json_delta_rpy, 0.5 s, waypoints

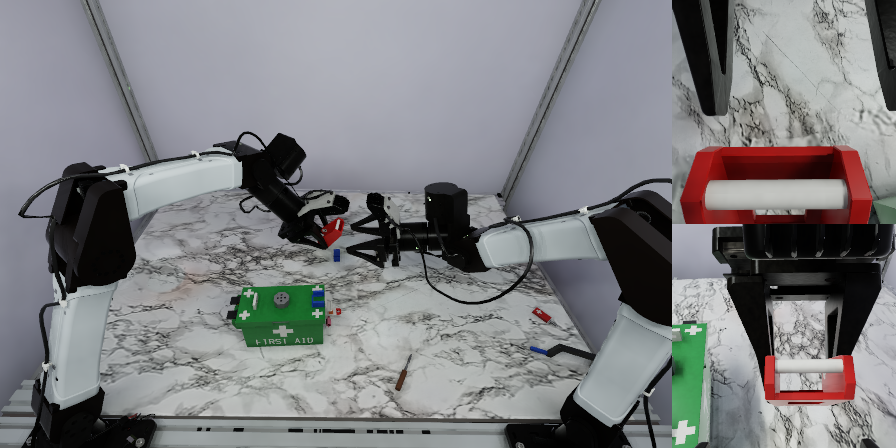R 317 -41 189, 16 96 -21, 99 -15 8, 61. L 341 21 166, -4 -67 -75, -98 18 -11, 37. Camera -175 -1 643, 76 0 -65, 1 -100 1

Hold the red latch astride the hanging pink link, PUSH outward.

{"right": {"position": {"x": 13.9, "y": 22.0, "z": 8.8}, "rotation": {"roll": 0.4, "pitch": -1.6, "yaw": -1.2}, "grip": 0.63}, "left": {"position": {"x": -0.1, "y": -0.1, "z": 0.0}, "rotation": {"roll": 0.3, "pitch": 0.0, "yaw": 0.0}, "grip": 0.00}}
